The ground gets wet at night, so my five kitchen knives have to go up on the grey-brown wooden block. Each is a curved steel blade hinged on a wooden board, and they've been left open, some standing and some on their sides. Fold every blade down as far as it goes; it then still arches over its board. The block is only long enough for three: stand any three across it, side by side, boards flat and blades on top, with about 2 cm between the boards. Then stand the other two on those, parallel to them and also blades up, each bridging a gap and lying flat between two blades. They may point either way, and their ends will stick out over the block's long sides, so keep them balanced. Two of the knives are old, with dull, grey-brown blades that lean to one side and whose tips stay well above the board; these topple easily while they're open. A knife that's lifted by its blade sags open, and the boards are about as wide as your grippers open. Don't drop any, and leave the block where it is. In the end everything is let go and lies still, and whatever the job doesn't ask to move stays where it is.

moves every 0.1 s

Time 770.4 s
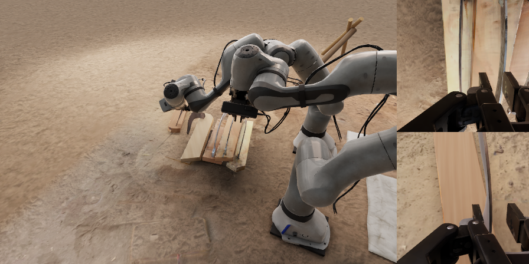C541 R474701535505574567593520470029e580603498 L541654449505596526404497529018e642582372

R500518516
R499511510
R499509509
R500508509
R500512511
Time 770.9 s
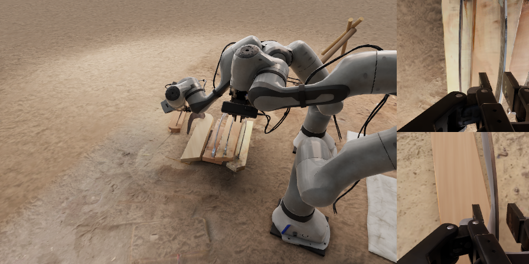C541 R474707541505574567593520470029e579606500 L541654449505596526404497529018e642582372

R499509507
R499502501
R499499499
R499499500500501499471
R499500500500501499471
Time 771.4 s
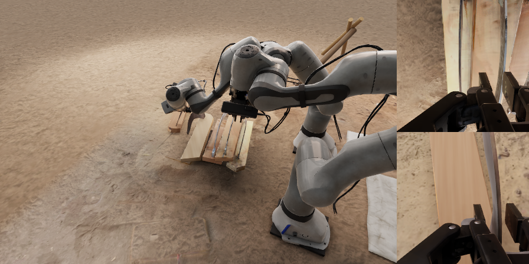C541 R474708542505574567593520470026e579606501 L541654449505596526404497529018e642582372

R499500500500500500473
R500501499501500500483
R500499500501500500492
R499499501500500500494
R499499501500500500494
R499499501500500500494
hold
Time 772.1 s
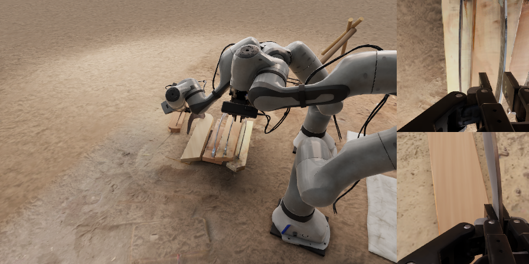C541 R474709542506574567593520470006e579607501 L541654449505596526404497529018e642582372

hold
hold
hold
R500490502495500501494
R500481505490500502494
R501484504492500501494
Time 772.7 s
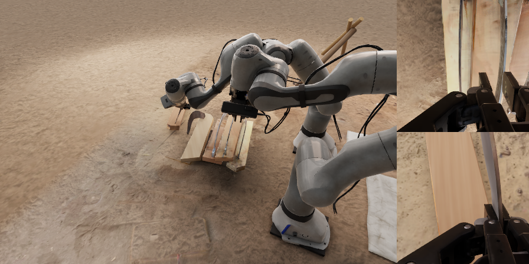C541 R473704544505579561593519468005e580605503 L541654449505596526404497529018e642582372

R503495500
R502505493
R501502496
R501498500
hold
